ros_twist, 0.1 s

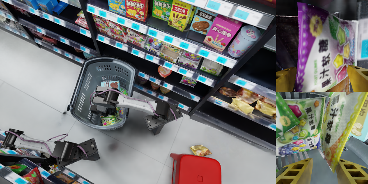R 278 -21 -414, 40 -41 -82, 79 -30 54, 35. L 19 507 -371, -48 66 -58, 29 -50 -81, 79. Camera -185 -23 865, 36 -15 -92, -39 -92 0

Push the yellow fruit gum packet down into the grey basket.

right_twist: {linear: {x: 0.000, y: 0.000, z: 0.000}, angular: {x: 0.00, y: 0.00, z: 0.00}}
right_gripper: {position: 0.036}
left_twist: {linear: {x: 0.001, y: 0.005, z: 0.013}, angular: {x: 0.00, y: 0.00, z: 0.00}}
left_gripper: {position: 0.064}
